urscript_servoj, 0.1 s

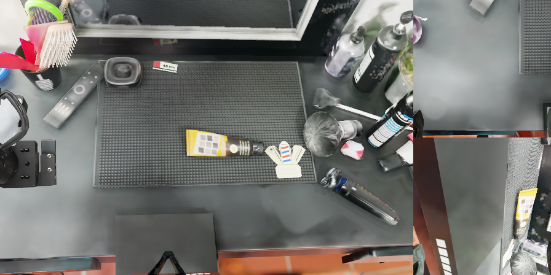R joints 108 99 50 -67 50 30, 68 -13 73, 82 -4 -57, 57 1 82, 97. L joints -3 66 69 -71 -2 -3, 244 224 209, 37 2 -93, 1 -100 -2, 98. Camera 9 -16 864, 38 -9 -92, -5 -100 8
servoj([1.8766, 1.7276, 0.8694, -1.1668, 0.8770, 0.5321]) # right
rq_move(3) # right
servoj([-0.0483, 1.1568, 1.1965, -1.2362, -0.0358, -0.0519]) # left
rq_move(0) # left

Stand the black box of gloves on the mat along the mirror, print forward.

servoj([1.8748, 1.7843, 0.8549, -1.1053, 0.9113, 0.5547]) # right
rq_move(2) # right
